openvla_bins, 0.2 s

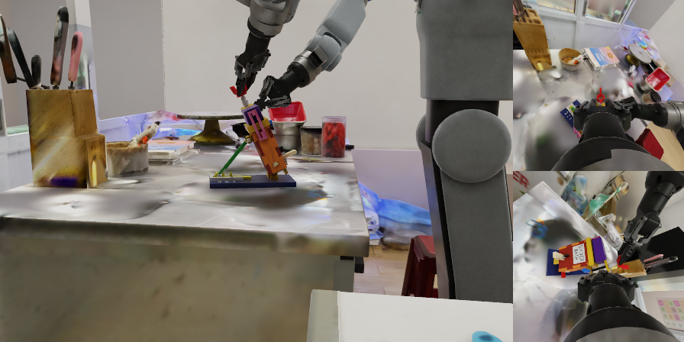R -18 -143 1202, -70 60 -40, -64 -77 -4, 0. L -34 -196 1170, -27 63 73, 61 -47 64, 24. Camera 236, 0 -98 -18

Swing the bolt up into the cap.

128 128 128 128 128 128 0 129 131 129 128 128 128 0
